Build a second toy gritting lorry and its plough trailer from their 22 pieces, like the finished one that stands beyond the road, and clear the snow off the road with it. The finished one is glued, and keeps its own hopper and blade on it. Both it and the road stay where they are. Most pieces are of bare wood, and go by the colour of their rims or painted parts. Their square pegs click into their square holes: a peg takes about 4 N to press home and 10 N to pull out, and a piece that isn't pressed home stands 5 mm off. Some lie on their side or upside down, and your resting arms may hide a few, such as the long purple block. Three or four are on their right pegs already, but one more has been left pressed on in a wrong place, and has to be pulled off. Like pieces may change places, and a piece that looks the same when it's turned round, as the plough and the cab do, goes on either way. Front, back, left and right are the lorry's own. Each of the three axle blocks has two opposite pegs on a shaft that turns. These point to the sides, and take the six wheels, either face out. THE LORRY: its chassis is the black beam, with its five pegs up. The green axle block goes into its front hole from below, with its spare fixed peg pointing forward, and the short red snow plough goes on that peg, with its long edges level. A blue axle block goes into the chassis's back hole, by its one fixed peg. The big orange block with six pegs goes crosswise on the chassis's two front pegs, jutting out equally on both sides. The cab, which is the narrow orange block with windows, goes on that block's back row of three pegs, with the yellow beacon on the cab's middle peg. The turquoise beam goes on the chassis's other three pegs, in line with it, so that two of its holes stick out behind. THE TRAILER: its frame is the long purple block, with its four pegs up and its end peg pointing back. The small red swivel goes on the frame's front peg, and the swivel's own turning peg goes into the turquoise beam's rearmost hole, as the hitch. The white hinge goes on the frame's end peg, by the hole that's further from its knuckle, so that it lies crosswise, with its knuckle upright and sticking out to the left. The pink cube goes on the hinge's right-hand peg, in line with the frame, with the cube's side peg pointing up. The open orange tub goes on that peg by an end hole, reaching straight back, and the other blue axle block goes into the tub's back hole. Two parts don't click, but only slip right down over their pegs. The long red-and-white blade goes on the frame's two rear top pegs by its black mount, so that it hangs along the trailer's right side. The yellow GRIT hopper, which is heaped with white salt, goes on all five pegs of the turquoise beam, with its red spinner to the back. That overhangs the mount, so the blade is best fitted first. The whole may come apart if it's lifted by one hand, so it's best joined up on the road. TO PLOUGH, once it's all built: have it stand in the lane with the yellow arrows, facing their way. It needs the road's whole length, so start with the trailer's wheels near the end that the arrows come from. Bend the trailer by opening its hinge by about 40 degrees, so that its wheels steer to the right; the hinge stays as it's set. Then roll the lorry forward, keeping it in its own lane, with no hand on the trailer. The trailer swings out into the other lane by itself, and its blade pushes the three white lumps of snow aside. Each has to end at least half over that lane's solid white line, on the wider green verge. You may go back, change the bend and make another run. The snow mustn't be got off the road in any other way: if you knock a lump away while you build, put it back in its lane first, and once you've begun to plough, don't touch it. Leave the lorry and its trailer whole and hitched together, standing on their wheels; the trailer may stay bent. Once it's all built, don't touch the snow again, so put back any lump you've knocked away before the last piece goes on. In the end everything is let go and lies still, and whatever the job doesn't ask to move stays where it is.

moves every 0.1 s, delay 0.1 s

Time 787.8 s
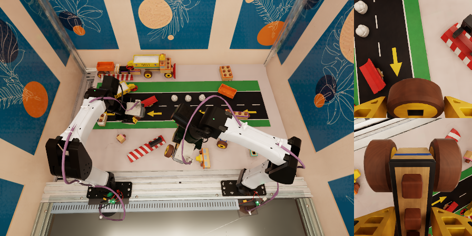C560 R503679325464593509411463527031 L458693367553583518487529405050

R514518497498501488490 L547474485490508479490
R514518497498501488490 L548473482488509478490
R514518498498501488490 L550471479486509478490
R514518497498501488490 L544473481488508480490
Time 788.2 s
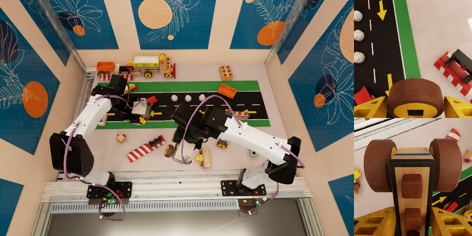C560 R503679325464593509411463527031 L469690364565576506483522404050

R514518497498501488490 L545472478486508480490
R514518498498501488490 L546471477484509479490
R514518497498501488490 L539472480486507481490
R514518497498501488490 L538473479485507482490
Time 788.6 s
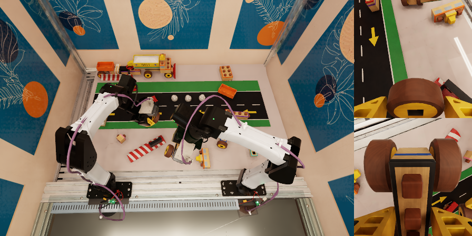C560 R503679325464593509411463527031 L480689360573568492476514404050

R514518497498501488490 L535473479485506483490
R514518498498501488490 L535473480486507484490
R514518497498501488490 L532476481488505486490
R513516497498501489490 L528478484490503488490
